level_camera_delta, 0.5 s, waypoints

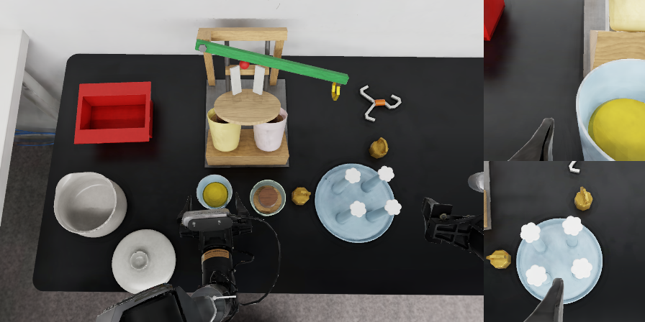R 316 532 84, 6 84 54, 99 0 -11, 86. L -56 786 144, -7 48 87, 100 2 7, 93. Camera 859, 0 96 28, 100 0 0

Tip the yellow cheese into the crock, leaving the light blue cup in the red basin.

R500500500500500500500 L502509515499499498501
